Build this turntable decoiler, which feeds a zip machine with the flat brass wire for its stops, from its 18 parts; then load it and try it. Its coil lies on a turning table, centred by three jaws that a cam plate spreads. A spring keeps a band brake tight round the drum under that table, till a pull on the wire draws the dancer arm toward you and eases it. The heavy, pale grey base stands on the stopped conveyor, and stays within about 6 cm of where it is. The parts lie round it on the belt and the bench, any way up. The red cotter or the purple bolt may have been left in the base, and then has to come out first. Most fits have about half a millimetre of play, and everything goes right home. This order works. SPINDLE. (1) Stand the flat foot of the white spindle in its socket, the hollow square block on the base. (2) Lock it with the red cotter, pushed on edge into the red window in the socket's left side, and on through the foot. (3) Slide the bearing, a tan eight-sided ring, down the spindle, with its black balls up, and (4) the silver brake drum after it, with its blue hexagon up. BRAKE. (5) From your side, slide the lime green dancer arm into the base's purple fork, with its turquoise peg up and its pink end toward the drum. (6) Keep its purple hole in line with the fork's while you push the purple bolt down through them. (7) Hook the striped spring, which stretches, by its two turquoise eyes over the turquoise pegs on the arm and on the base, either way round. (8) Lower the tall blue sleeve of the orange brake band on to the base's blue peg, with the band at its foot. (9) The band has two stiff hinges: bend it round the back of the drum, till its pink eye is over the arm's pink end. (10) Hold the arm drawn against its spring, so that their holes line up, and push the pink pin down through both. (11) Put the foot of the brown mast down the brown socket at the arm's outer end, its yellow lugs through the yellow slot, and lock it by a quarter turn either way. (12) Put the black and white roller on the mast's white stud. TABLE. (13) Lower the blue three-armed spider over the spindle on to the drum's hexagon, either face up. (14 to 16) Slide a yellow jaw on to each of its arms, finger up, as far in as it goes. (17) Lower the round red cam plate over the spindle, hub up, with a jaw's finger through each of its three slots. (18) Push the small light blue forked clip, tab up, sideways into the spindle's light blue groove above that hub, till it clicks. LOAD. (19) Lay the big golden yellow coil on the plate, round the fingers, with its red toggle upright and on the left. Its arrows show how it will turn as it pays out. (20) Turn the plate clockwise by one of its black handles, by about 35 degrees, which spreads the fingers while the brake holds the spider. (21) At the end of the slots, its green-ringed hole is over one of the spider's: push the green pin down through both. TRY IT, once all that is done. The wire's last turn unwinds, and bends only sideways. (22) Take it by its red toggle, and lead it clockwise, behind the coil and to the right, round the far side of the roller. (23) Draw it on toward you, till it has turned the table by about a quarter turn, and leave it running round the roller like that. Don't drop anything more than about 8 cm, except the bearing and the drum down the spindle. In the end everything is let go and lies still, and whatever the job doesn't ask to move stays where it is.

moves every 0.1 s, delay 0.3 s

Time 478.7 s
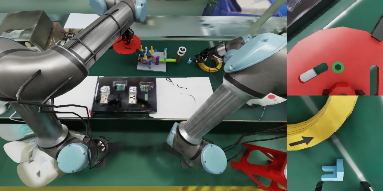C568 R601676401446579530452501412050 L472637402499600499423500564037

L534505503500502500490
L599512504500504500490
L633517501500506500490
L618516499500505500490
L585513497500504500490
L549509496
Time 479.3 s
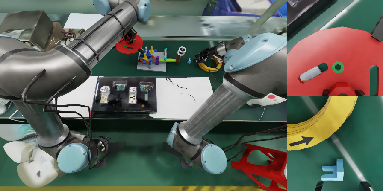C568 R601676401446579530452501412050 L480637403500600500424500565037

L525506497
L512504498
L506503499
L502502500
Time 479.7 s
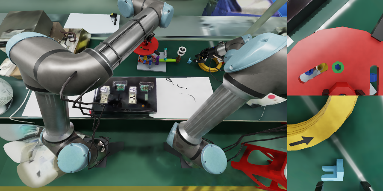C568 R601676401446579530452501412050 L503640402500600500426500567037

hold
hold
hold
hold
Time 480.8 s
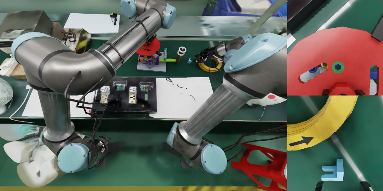C568 R601676401446579530452501412050 L505641402499600499426500568037

L501501499
L501501499
L501502500
L500503500
L500504500
L500504500499500501490
L500504500
L500504500
L501504500
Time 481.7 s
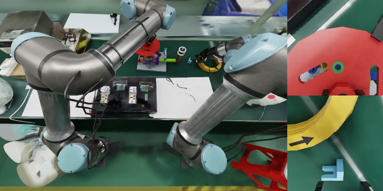C568 R601676401446579530452501412050 L505642402499600499426500568037

L501504500
L501503500
L501502500
L501502500
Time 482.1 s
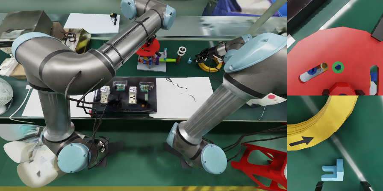C568 R601676401446579530452501412050 L505642402499600499426500568037

hold
hold
hold
hold
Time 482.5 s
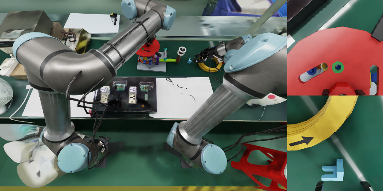C568 R601676401446579530452501412050 L505643402499600499426500568037

hold
L500502500
L500505500
L500508500
L500510500
L499512500
L499512500
L499512500
L499512500
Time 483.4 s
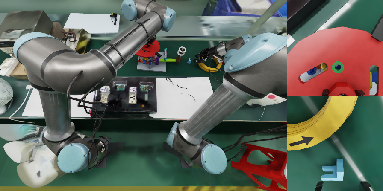C568 R601676401446579530452501412050 L505644402499600499426500568037

L499512500
L499513500
L499513500
L499513500
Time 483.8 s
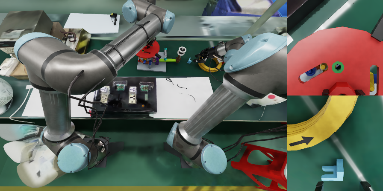C568 R601676401446579530452501412050 L505647402499600499426500568037

L499512500
L499512500
L499511500
L499511500
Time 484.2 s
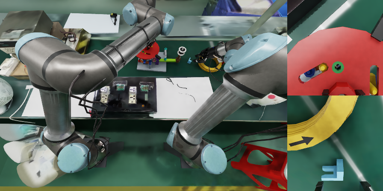C568 R601676401446579530452501412050 L505650402499600499426500568037

L499510500
L499509500
L499508500
L499507500
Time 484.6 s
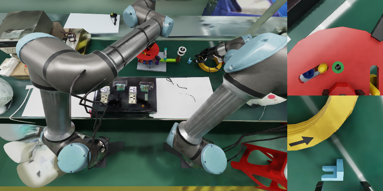C568 R601676401446579530452501412050 L505652402499600499426500568037

L499507500
L499506500
L499506500
L499505500
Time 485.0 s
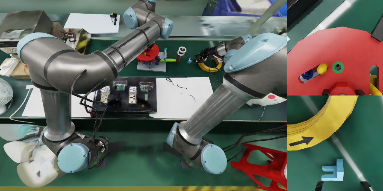C568 R601676401446579530452501412050 L505654402499600499426500568037

L499505500
L499505500
L499506499
L499506499
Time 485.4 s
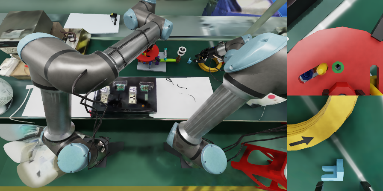C568 R601676401446579530452501412050 L505655402499600499426500568037

L499506499
L499505500
L499505500
L499505500
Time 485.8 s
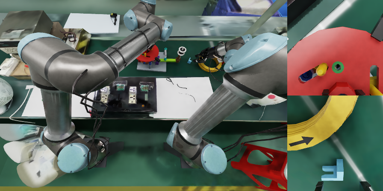C568 R601676401446579530452501412050 L505656402499600499426500568037

L499504500
L499503500
L499502500
hold
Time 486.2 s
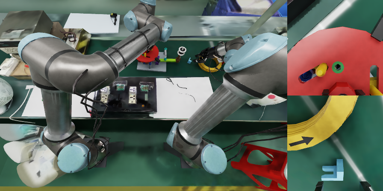C568 R601676401446579530452501412050 L505657402499600499426500568037

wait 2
L500501500500500500514
L500501500500500500507
L500501499500500500507
L499501499500500500507
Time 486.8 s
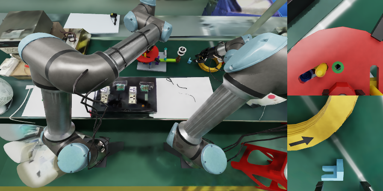C568 R601676401446579530452501412050 L505657402499600499426500568037

L499501499500500500507
hold
hold
hold
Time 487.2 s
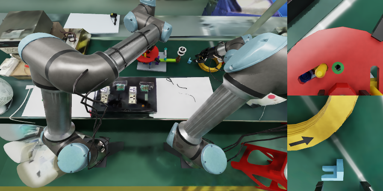C568 R601676401446579530452501412050 L505658402499600499426500568046

L500498500
L500498500
L500498500
hold
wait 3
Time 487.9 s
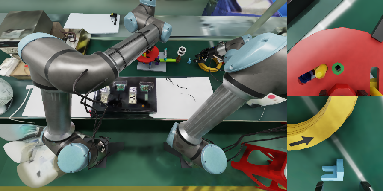C568 R601676401446579530452501412050 L505658402499600499426500568044

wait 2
L500494500
L500488500
L501482500
L501482501
L501480501
L501479501
L501477501
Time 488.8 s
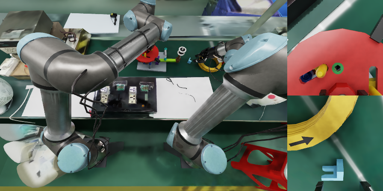C568 R601676401446579530452501412050 L505656402499600499426500568044

L501475501
L500480501
L500479500
L500479500
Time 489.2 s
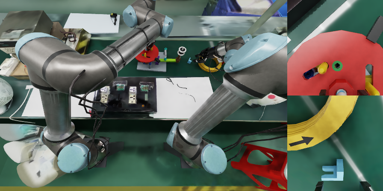C568 R601676401446579530452501412050 L505651402499600499426500568044

L500481500
L501486500
L501490501
L501494501
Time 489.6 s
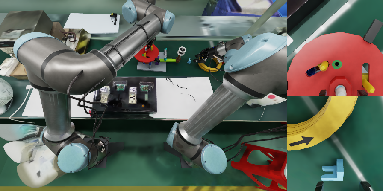C568 R601676401446579530452501412050 L505646402499600499426500568044

L501496501
L501498500
hold
hold
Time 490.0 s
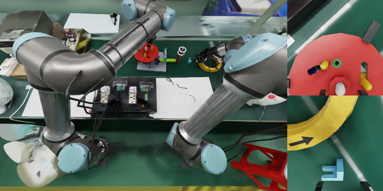C568 R601676401446579530452501412050 L505643402499600499426500568044

hold
L489500502500497500500
L458503505499488499500
L411507507497474498500
L357514502495458497500
L374513500495462497500
L339517487494451496500
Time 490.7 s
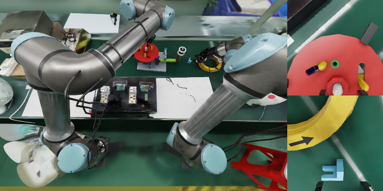C568 R601676401446579530452501412050 L502643403499600499424500565044

L378514486495463497500
L343519468493451496500
L379515471495462497500
L347520448493449496500
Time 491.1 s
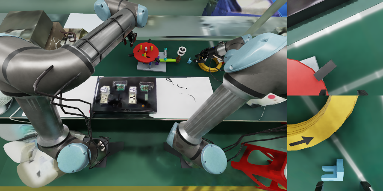C568 R601676401446579530452501412050 L469646403503600495407504537044

L383516455495460497500
L358522430493448496500
L393517442495460497500
L376523418493450496500
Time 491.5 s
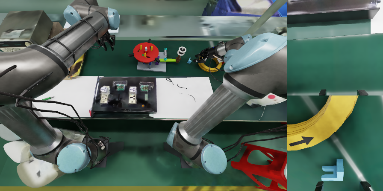C568 R601676401446579530452501412050 L436650395508599492400508501044

L409518435495462497500
L400522415493455496500
L427517434495466497500
L425519421494461496500
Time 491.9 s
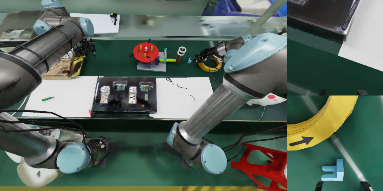C568 R601676401446579530452501412050 L406654380514599492408510463044

L432519419495462496500
L444517428496467496500
L461513447497476497500
L477509466498486498500
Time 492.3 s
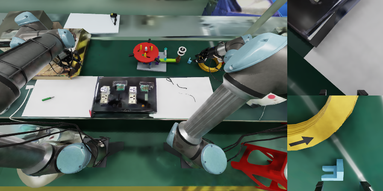C568 R601676401446579530452501412050 L386658362520598493425510435044

L489506482499492499500
L495503490499496499500
L498502495
L499502497
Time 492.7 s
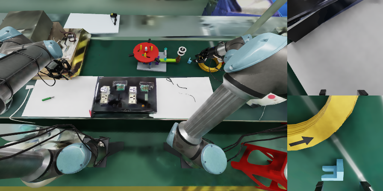C568 R601676401446579530452501412050 L375661348524597495442510419044

L500501498
hold
hold
hold
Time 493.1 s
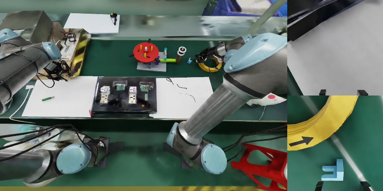C568 R601676401446579530452501412050 L374662347524597495444510418044

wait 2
L491502499500497500500
L469507494498487499500
L436515484496473497500
L402523471494457495500
L374531454493444492500
L395526460494453493500
